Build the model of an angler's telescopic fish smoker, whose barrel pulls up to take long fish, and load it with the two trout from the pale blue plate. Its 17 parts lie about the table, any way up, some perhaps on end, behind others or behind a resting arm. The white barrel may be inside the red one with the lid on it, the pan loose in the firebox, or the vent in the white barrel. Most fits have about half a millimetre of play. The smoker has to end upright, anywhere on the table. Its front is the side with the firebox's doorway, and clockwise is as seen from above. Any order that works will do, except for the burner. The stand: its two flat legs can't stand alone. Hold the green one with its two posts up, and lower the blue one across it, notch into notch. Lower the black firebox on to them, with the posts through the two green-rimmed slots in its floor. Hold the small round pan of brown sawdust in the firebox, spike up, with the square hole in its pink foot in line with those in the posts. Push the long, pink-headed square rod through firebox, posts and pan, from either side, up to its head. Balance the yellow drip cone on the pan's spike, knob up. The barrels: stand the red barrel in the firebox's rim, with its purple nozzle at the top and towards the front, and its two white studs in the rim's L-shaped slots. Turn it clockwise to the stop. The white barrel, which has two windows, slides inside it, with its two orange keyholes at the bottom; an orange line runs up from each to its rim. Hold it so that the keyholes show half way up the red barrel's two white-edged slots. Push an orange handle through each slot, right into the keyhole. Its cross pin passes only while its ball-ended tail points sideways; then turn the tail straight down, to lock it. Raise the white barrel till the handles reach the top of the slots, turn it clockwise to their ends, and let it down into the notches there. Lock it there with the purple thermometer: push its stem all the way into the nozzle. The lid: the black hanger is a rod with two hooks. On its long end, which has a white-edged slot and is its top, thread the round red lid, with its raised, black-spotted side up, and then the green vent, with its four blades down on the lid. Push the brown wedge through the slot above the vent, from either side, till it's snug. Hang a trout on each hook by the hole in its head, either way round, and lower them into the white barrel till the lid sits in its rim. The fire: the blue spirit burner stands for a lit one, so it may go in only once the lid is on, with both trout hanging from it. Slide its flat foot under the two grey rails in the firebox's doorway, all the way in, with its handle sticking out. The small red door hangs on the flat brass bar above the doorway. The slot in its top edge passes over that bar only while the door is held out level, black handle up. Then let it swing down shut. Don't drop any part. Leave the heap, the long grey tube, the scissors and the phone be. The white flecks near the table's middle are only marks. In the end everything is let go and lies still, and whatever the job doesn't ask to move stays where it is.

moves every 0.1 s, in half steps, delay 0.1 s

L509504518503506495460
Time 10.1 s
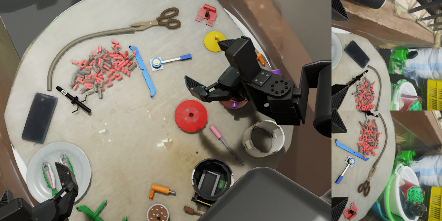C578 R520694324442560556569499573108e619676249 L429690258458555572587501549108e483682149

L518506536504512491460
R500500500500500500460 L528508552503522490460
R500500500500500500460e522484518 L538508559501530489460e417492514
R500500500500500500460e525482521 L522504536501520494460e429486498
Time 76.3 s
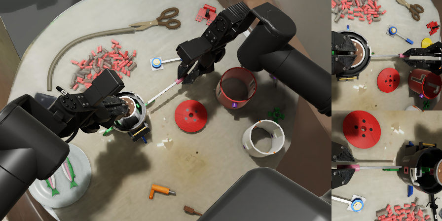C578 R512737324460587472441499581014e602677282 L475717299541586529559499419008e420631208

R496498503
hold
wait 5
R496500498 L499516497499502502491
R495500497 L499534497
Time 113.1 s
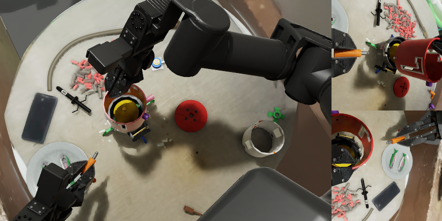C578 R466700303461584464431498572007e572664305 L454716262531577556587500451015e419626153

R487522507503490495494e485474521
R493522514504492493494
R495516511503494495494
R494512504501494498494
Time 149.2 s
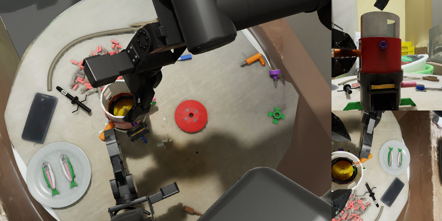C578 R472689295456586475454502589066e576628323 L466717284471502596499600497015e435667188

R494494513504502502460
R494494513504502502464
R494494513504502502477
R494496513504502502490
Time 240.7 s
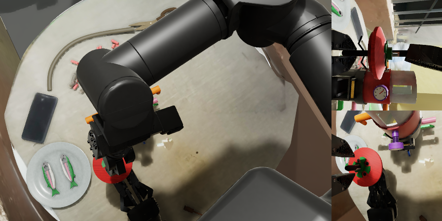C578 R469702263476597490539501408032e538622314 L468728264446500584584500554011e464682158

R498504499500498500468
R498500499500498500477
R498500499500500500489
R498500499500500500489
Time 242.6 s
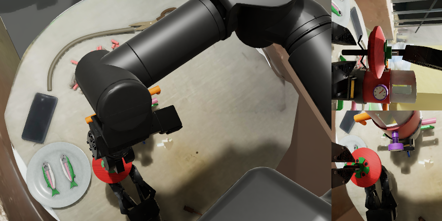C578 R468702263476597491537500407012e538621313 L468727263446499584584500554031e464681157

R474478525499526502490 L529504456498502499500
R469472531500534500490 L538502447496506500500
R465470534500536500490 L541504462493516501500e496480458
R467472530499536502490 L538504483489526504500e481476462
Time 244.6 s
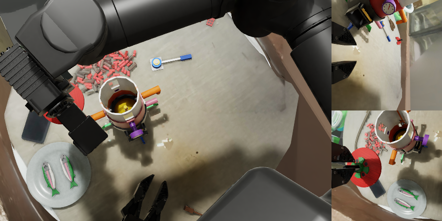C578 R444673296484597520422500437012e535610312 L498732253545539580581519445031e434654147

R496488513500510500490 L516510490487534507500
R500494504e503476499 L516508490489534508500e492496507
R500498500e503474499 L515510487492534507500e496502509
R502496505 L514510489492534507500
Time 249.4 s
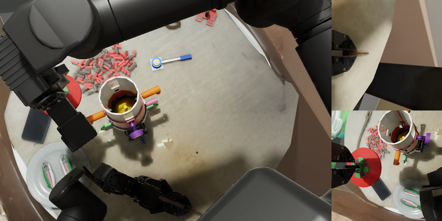C578 R444672297485597521421500439012e535603311 L517749234580550467461500408011e442673191

hold
hold
hold
hold
hold
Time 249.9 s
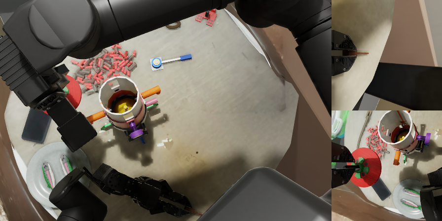C578 R444672297485597521421500439012e535603311 L518749233580550467462500408011e441672190

hold
R500500500500494500490 L500486500
R500500500500490500490 L500470500
R500500504500482500490 L489454508506502505490
R500500504500472500490 L479446516513504511490
R499498506500468500490 L465448530521506517490
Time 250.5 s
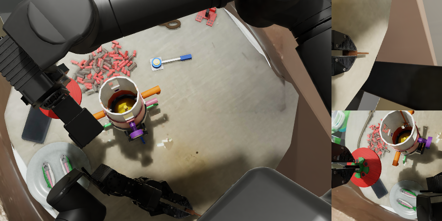C578 R444672296482597517433500426012e535603311 L515741234576556468460502408011e436667187

R498498508500468500490 L457456537527506522490
R497498505500468500490 L457456541530506524490
R498498504500468500490e489510495 L461456538530508524490
R499498502499468502490e487512494 L465454538530508524490
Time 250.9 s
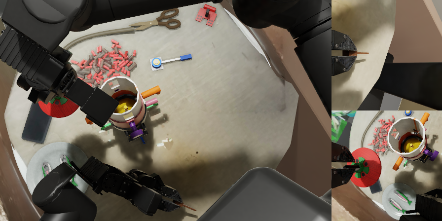C578 R444672297478597513453501412012e533603310 L507733241563574477454512412011e429660184

R497502496497468501490 L467454539530506524490
R498500499498468499490 L468456538531506522490
R497498501500470500490 L470456537531506522490
R496496503499478502490 L470456537530506524490
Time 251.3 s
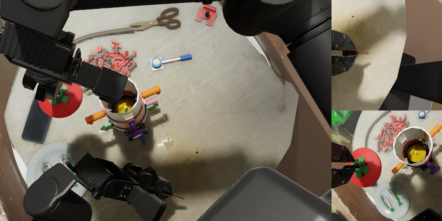C578 R444672297476597508473501404012e531603308 L501726247550586491448521417011e425655182

R496498498497486501490 L471454535530506524490
R499500497498494499490 L473456531530506524490
L474456530530506524490e495490484
L477456529530506524490e496492482
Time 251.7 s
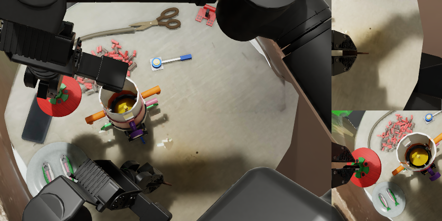C578 R444672297475597505479500402012e529603306 L495718254534594509440528425011e423651179

L480458526530504521490
L479458523530504521490
Re503486499 L477458524529504523490
Re503484499 L479460521529504523490
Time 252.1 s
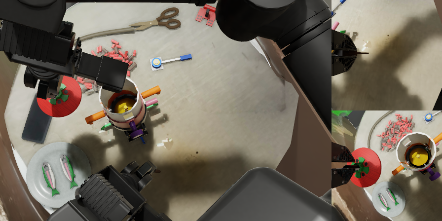C578 R444672297475597504479499402012e529603306 L490710260518594529433533434011e422649176

R500498504 L481460520529504523490
L480462517529504523490
L483464516530504521490
L482466513528504521490
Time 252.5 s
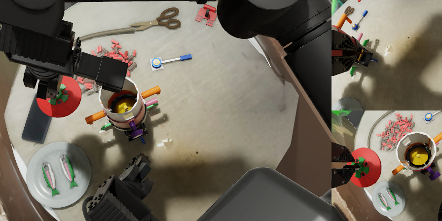C578 R444672297476597505479500402012e529601306 L485700265501585552424535445011e422648172

L485466513527502522490
L485466513529502523490
L486470511528502521490
Re504488500 L482472509527502522490
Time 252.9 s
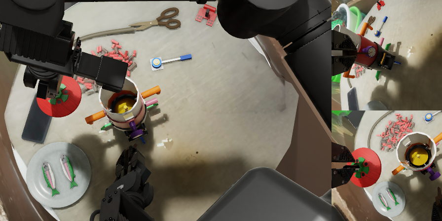C578 R444672297475597505479499402012e529600306 L480693269488571570418533453011e423648168

Re504486500 L485472508527502522490
L486474506525502521490
L484474505527502522490
L481476506527502522490e514508462
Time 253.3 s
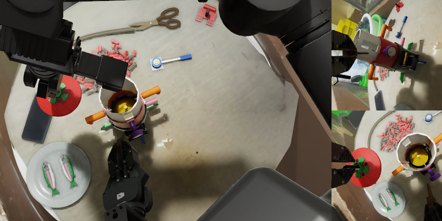C578 R444672298476597505479500402012e529599306 L476685272479550584412527461011e424649162

L479480505525500521490
L475480505527500522490
L477480506527500522490
L473486504524498523490
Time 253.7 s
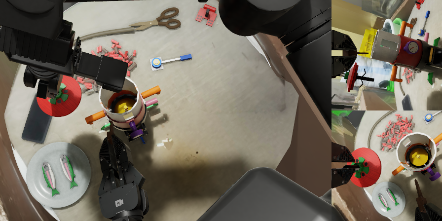C578 R444672297476597505479500402012e529599306 L472679274472527592408520466011e427650157

L472486506527498522490
L468488506527498522490
L466492505526498524490
L461492507526498524490
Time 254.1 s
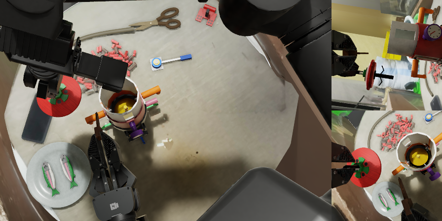C578 R444672297476597505479500402012e529599306 L465674275469502595406511469011e428651155

L458496508527500522490
L454502511525500521490
L454508511519498516490
Re504490500 L462506510514498512490
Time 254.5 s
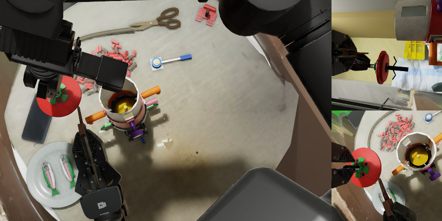C578 R444672297475597505479499402012e529599306 L457674277470482594405504470011e429653156

Re504490500 L469504509513498511490
L476504508510500507490
L479504507506500505490
L483502507504500504490
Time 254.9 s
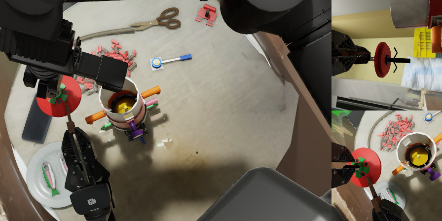C578 R444672297475597505479500402012e529598306 L453675278471476593405501470011e429654158

L484500505504498504490
L486500506504498504490
L484500505505500503490
L484500505
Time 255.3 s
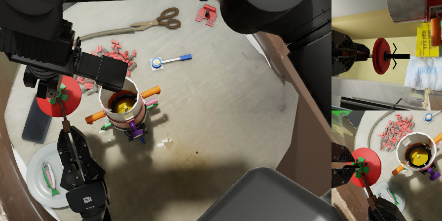C578 R444672297476597505479500402012e529598306 L451675278471472592404500470011e429655159

L489500504
L496498504
L498498504
L496498503
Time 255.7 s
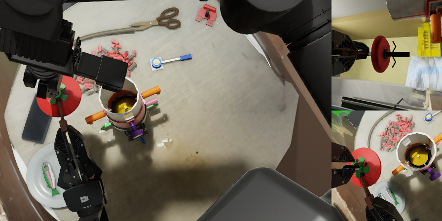C578 R444672297476597505479500402012e529598306 L450675279472472592404500470011e429655159

L496498503
L496498503
L496498503
L496496503
L496496503
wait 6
L499500506
L497502510
L496502512499498502490
L496502509
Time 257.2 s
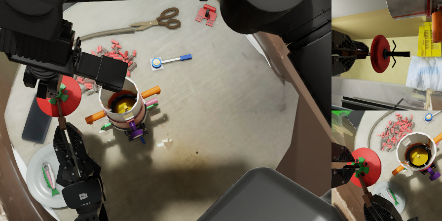C578 R444672297476597505479500402012e529598306 L449675281471472592405500470011e429656160

L496500509
L496500509
L496500512
L496502512
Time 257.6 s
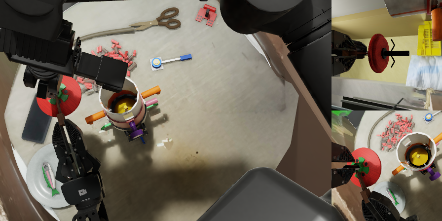C578 R444672297476597505479500402012e529598306 L448675282471472591405500470011e429656162

L497500510
L497502510
L496502512
L496502512
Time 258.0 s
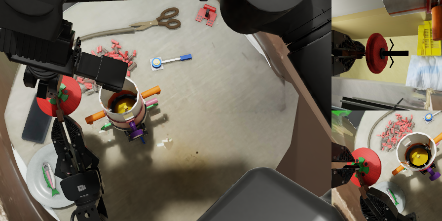C578 R444672297476597505479500402012e529598306 L448675285471472591405500470011e429657163

L496500512
L496502513
L496502512
L496502512
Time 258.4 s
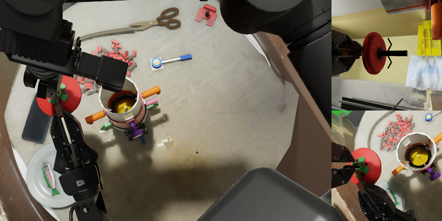C578 R444672297476597505479500402012e529598306 L447676287471472591405500470011e429658164

L496500513
L497500510
L497500505
L497500505
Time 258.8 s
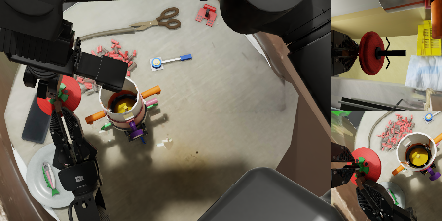C578 R444672297476597505479500402012e529598306 L446676289471472591405499470011e429658166

L498500508
L498500508
L496500507
L496500507
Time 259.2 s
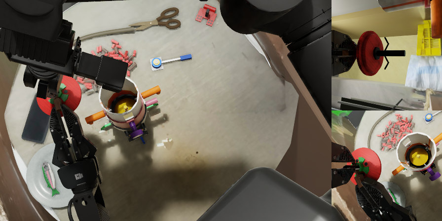C578 R444672298475597506479500402012e529598306 L446676290471472591405499470011e429659167

L497500505
R502500496
R500500496
R501500494
R501500494
R501500494
R501500494
R501500494
R501500494 L499500502
R501500494 L498500504
R502500492 L497500505
R502500492 L496500507
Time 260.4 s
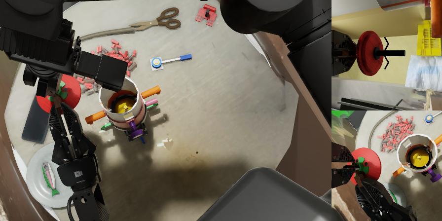C578 R444672299475597507478501403012e529598306 L446676291471472591405499470011e429659167

R503500490 L496500507
R502500487 L496500507
R503502486 L496500504
R501502485 L496502503
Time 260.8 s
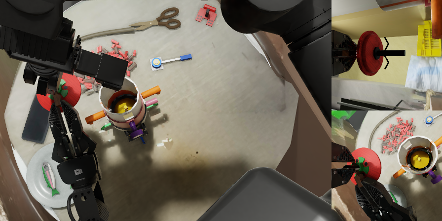C578 R444671300475597507477502403012e529598306 L446676292471472591405500470011e429659168

R502502483 L497502501
R502502483
R502502483
R502502483
R502502483
R502502483
R502502483 L498502495
R502502483 L498502490
R502502483 L499502488
R503502486 L502502487
R504502488 L502502492499498497514
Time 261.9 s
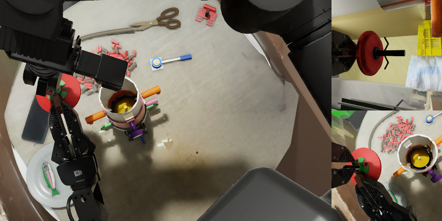C578 R444671298475597506478500402012e529598306 L446676291471472591405499469012e429659167

R502502492 L502502496499500497513
R503502495 L502502496500500500510
L504500497
hold
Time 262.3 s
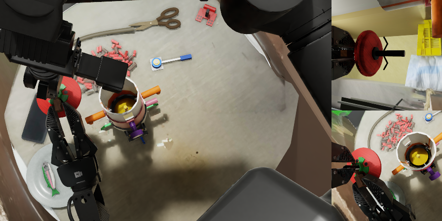C578 R444672297475597505479500402012e529598306 L446676291471472591405500469022e429659166

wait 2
L506502483
L512502468
L513514453491500496500
L513524446483500494500
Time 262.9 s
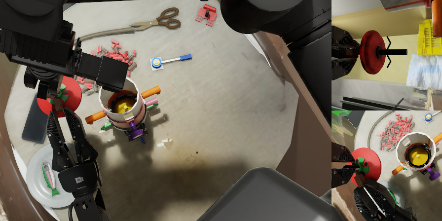C578 R444672297476597505479500402012e529598306 L447676285470473592405500469022e429656163

L505538453471500490519
L500548464464500487519
R500500500500506500490 L496552469464500487514
R500500500500512500490 L492554471463500488505
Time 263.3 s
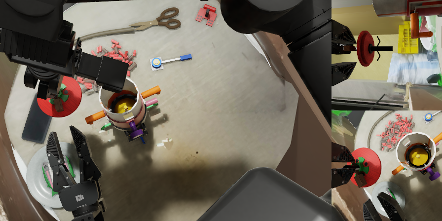C578 R444672297475597505476499403012e530598307 L446687277468502595405500468040e426647154

R501502503502522501490 L488556474462500487500
R501500503502530501490 L489552477464500487500
R504502502501536498490 L488552479464500487500
R504502502501538498490 L488552479463500488500
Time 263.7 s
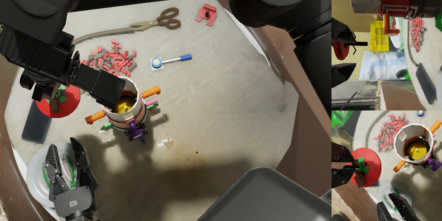C578 R443672297477597511456499410012e533598308 L443699272469528591406501467040e425640150

R504502502501538498490 L487546482465500489500
R503500499500536500490e512516513 L487544485466498487500
R501500498502536501490e508522511 L487542485466498487500
R501502494500536500490 L488540487466500487500
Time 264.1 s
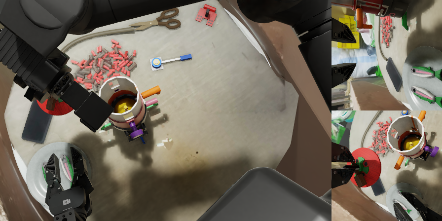C578 R444671298482597518430500428012e535600310 L441712267472558577406501465040e423636150

R501502494498538499490 L486540488466498487500
R500500496500538500490 L485538490468498488500
R499500493500536500490 L483540489467498490500
R500502491500536500490 L481542488465496489500e493518537
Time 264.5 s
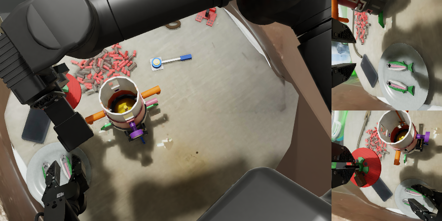C578 R444671298488597522412500452012e534601310 L438722263478578558407501463040e421636156

R499502493500536500490e487510494 L482544491466496487500e493524541
R499502493500534500490 L483546489468498488500
R496502494500520500490 L487528494481498493500
R498500495500514500490 L487522498485498495500
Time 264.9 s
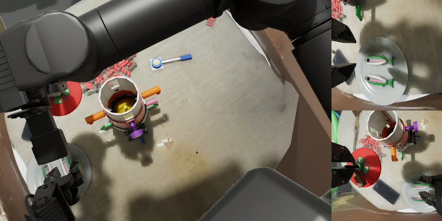C578 R444672297493597524404500471012e532602309 L436730261484590541408501462040e420639164

R497500496500516500490 L490530493481498493500
R497500496502516501490 L487526496484498496500
R498500495502512501490 L489522495486500497500
R499500497500506500490e495484493 L496518496490500497500
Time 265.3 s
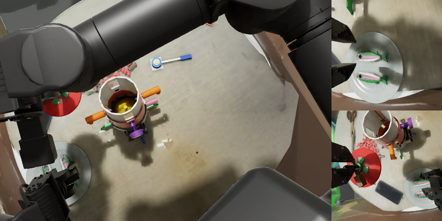C578 R444671297495597525402500481012e531602308 L435734260487594532408500461040e419641168

R498500499500504500490e495482493 L493514496492500498500
R497496505502506501490 L496514494493500496500
L496514496495500497500
R498500499502504501490 L498514495492500498500
